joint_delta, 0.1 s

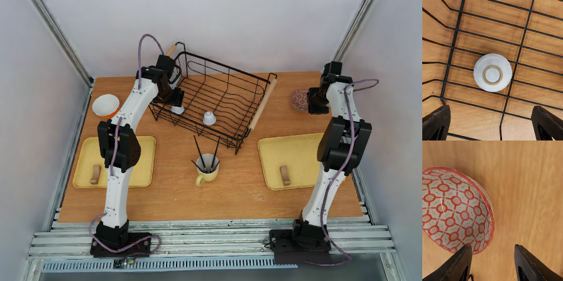R joints -14 125 109 -54 -5 76, 494 -417 96, 34 0 -94, -94 0 -34, 37. L joints -17 137 133 -66 -2 -4, 523 144 119, 34 -8 -94, -23 -97 0, 69. Camera -130 -22 951, 49 1 -87, -2 -100 -2

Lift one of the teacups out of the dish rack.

R502546497549499502499 L499556503557499499501
